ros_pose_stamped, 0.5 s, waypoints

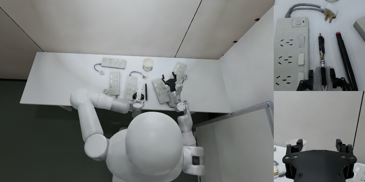R 550 -147 170, 93 36 9, 35 -93 6, 71. L 416 62 52, 70 0 -71, 0 -100 0, 33. Camera 42 57 1132, 35 2 -94, 10 -99 2
right_pose: {position: {x: 0.5498, y: -0.1468, z: 0.1704}, orientation: {x: -0.657, y: -0.144, z: -0.731, w: 0.112}}
right_gripper: {position: 0.0708}
left_pose: {position: {x: 0.4160, y: 0.0619, z: 0.0522}, orientation: {x: 0.926, y: 0.002, z: 0.378, w: 0.000}}
left_gripper: {position: 0.0326}

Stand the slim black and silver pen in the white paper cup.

left_pose: {position: {x: 0.4205, y: 0.0548, z: 0.0466}, orientation: {x: 0.925, y: 0.002, z: 0.380, w: -0.001}}
left_gripper: {position: 0.0316}
